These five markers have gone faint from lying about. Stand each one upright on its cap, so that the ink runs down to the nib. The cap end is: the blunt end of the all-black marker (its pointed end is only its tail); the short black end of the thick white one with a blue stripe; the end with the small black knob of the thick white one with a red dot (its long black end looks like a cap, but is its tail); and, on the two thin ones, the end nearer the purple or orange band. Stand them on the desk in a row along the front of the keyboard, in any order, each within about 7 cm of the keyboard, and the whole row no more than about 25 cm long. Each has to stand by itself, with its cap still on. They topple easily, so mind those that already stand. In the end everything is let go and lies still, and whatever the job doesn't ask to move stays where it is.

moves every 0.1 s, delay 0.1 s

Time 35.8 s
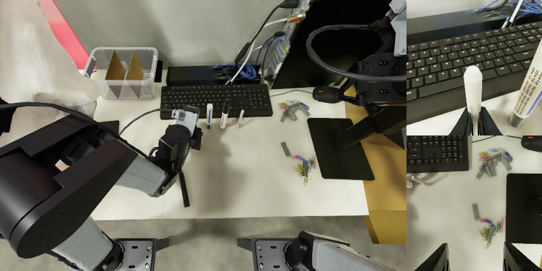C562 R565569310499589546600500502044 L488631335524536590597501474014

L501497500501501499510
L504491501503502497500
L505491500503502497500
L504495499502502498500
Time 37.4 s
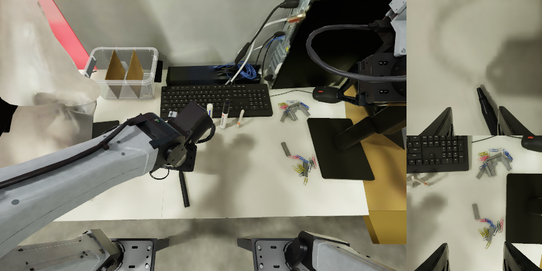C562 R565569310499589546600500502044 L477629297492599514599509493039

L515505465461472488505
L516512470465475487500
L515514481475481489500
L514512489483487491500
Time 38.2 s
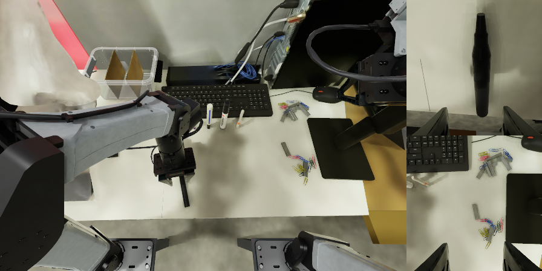C562 R565569310499589546600500502044 L480635284506594467598501521044

L504500502499497499500
L504500502
L503499502
L502499502
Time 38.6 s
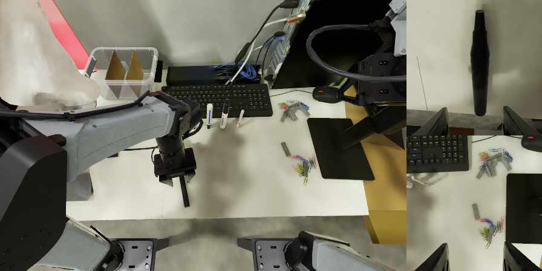C562 R565569310499589546600500502044 L480635284507594466598501522044

L502498503
L502499503
L502499503
hold
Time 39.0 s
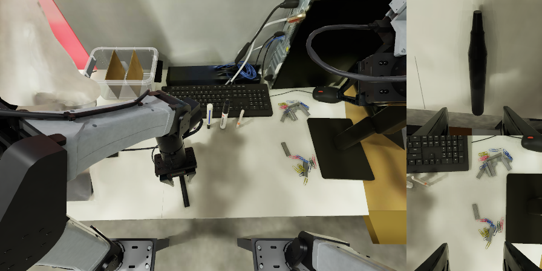C562 R565569310499589546600500502044 L480635284507594466597501523044

hold
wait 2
L500506500
L501511500
L500519498
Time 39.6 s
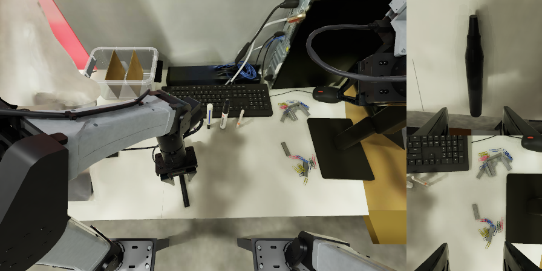C562 R565569310499589546600500502044 L481636286509594468597499523044

L498524494
L495525489497500502500
L493523486495500503500
L493515486496500503500
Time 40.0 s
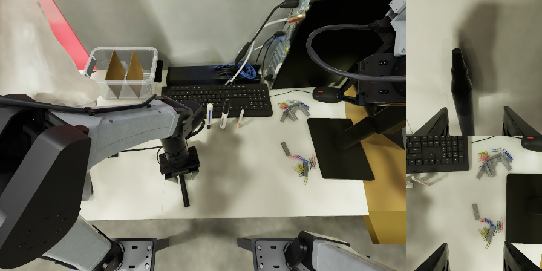C562 R565569310499589546600500502044 L482642288509595469597498524044

L494511487496500502500
L494507488497500502495
L494506488497501502495
L494506488496501502490
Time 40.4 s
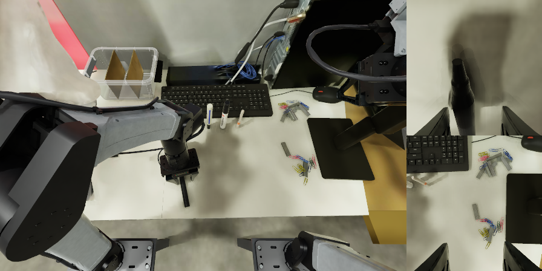C562 R565569310499589546600500502044 L482644288509595469597498524041

L494506488496501502490
L496505491497501502490
L497503494499501501490
L498501497500500500490
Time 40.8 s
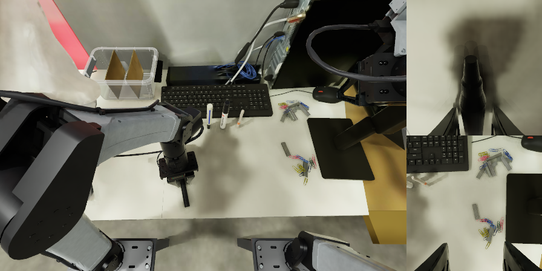C562 R565569310499589546600500502044 L481645285508594467597500524026

L497501497500500501490
L497501497500501501490
L497501499500501501493
L497501499500500501495
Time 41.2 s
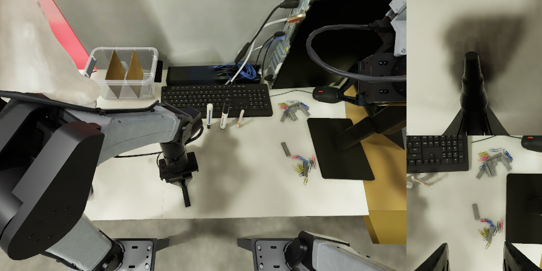C562 R565569310499589546600500502044 L482645285509593466597499525014

L498501499
L498494499501501501495
L498487499501501502505
L497471504508502503500
L499456511517504503500
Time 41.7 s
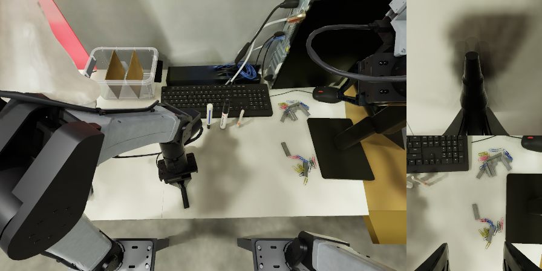C562 R565569310499589546600500502044 L480644283506593463597503524014

L501449529533508503500
L500450543544510504500
L495458553550511506500
L489465555552510508500
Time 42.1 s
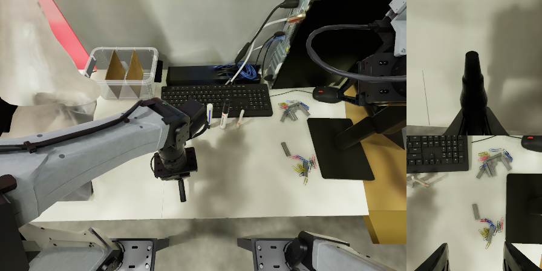C562 R565569310499589546600500502044 L481630292504600501599496514014

L482473551551510510500
L480475550551510510500
L479476550551510509500
L479477548550511509500
